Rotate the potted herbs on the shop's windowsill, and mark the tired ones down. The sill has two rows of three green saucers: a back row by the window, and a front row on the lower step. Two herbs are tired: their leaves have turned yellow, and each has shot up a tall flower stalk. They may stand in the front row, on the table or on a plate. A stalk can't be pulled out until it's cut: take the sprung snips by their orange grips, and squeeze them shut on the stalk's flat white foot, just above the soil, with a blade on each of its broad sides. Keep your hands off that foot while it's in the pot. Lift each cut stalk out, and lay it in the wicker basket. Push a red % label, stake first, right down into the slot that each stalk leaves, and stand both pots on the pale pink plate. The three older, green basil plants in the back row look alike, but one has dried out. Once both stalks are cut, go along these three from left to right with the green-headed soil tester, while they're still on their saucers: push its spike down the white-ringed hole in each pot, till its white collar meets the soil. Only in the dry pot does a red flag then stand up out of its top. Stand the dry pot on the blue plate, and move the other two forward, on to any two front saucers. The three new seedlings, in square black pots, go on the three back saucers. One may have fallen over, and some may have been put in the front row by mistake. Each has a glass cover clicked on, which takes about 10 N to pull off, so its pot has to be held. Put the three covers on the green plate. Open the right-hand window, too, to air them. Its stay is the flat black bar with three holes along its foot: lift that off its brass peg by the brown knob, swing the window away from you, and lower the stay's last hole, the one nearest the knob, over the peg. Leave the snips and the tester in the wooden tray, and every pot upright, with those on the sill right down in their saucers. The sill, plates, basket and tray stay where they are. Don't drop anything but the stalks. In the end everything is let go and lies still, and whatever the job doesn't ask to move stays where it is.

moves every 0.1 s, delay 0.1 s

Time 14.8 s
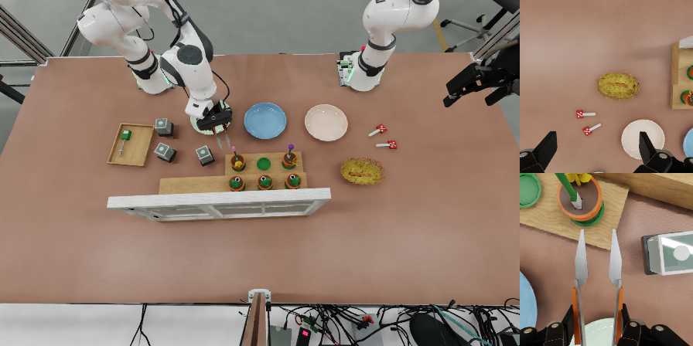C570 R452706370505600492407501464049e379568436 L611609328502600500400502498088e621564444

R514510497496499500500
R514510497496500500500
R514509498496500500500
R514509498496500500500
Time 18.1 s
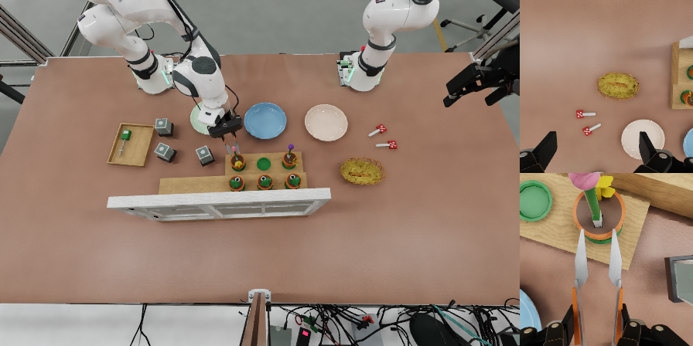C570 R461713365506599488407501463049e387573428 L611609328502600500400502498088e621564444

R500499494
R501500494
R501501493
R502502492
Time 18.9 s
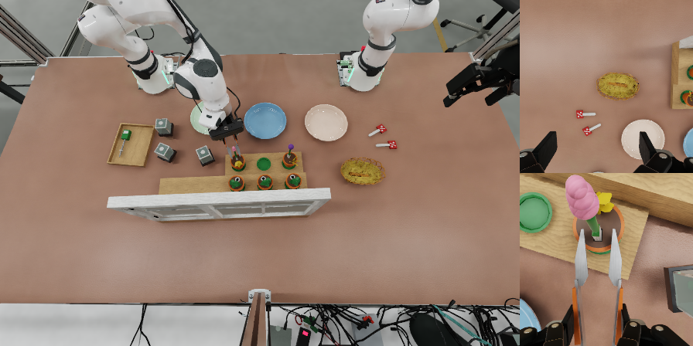C570 R462712361505599488407501464049e388574427 L611609328502600500400502498088e621564444

R500501494
R499501495
R499501496
R498501497
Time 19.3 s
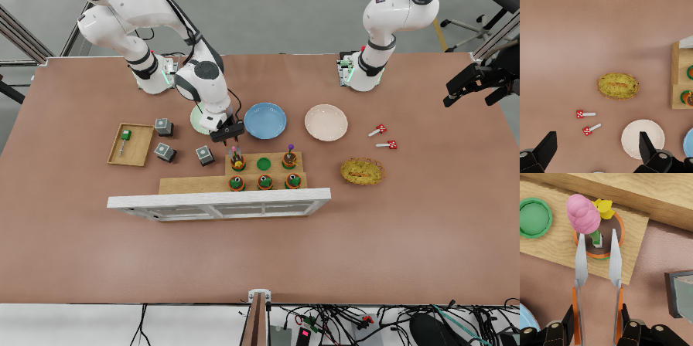C570 R463712360505599488406501465049e388574426 L611609328502600500400502498088e621564444

R498501498
R498501499
R497501499500497501460
R498500498500498501460
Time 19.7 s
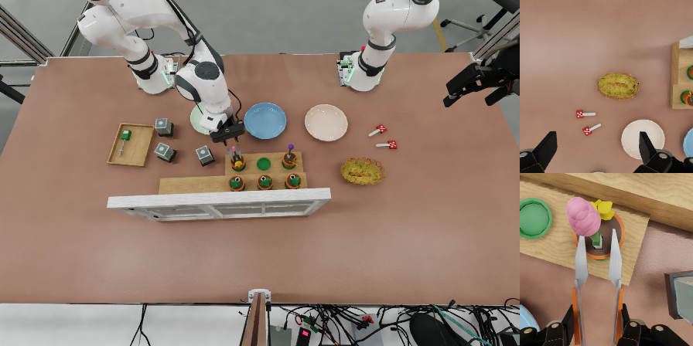C570 R463713360505599488407500464048e388574426 L611609328502600500400502498088e621564444

R498500498500498500460
R499500499500499500463
R500500499500500500463
R501500501500500500463
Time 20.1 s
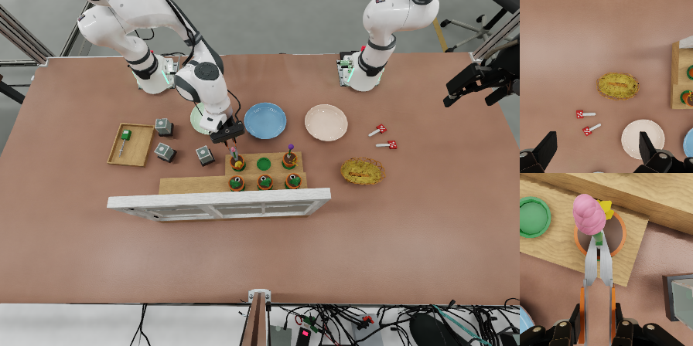C570 R463713359505599488407500463037e388574426 L611609328502600500400502498088e621564444

hold
hold
hold
hold
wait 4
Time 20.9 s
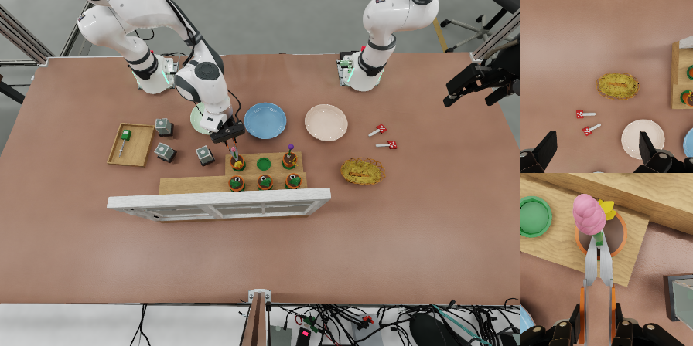C570 R463713359505599488407500462037e388574426 L611609328502600500400502498088e621564444

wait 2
R500500500500501500514
R500500500500501500512
R500500500500501500512
R499500500500501500505
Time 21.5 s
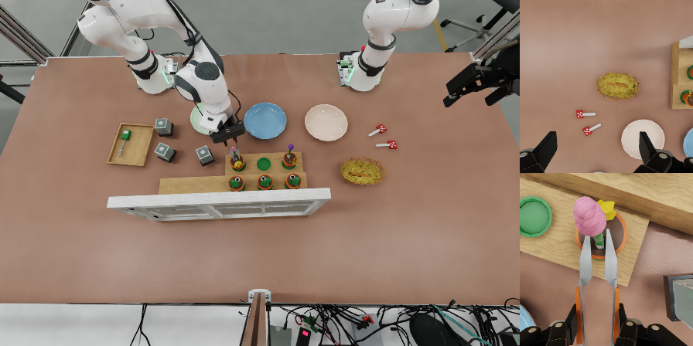C570 R463713359505599488407500462047e388574426 L611609328502600500400502498088e621564444

hold
hold
hold
hold
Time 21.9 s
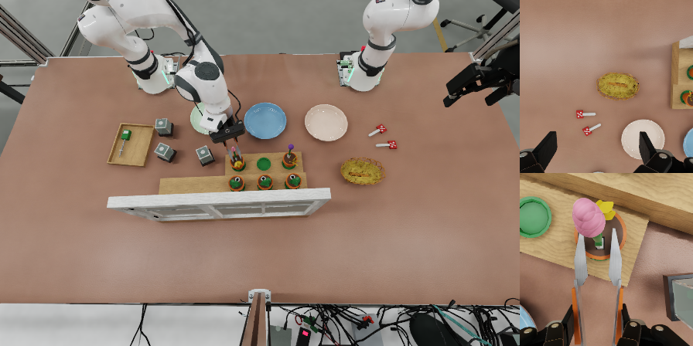C570 R463713359505599488407500463049e388574426 L611609328502600500400502498088e621564444

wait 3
R496500509
R493500519
R489498527
R485494534
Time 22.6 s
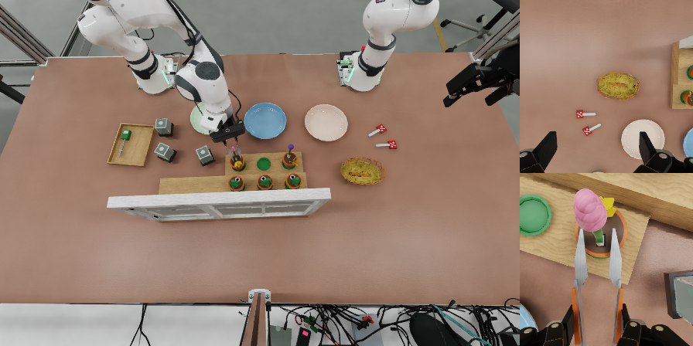C570 R463713361504599488407499463049e388574426 L611609328502600500400502498088e621564444

R487484530500498499500
R491475526499497498500
R503466517499495498500
R512461512500493499500
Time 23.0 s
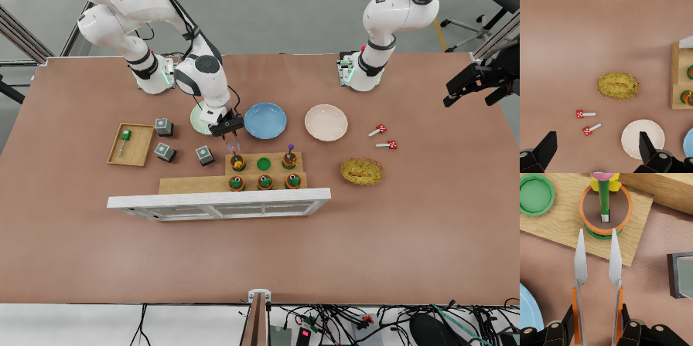C570 R462712367504599489408499462049e386572429 L611609328502600500400502498088e621564444

R524465508501491499500
R536470504502490499500
R539477502502491499500
R544487502503490499500
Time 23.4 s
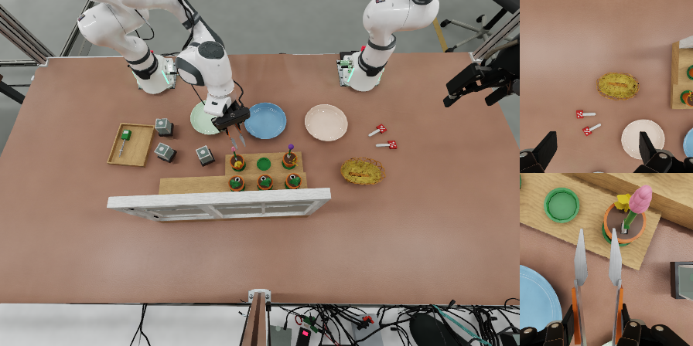C570 R468702368504599487410497456049e385571432 L611609328502600500400502498088e621564444

R549496501504490499500
R554502500504489499500
R546505500504491499500
R547510499504490499500
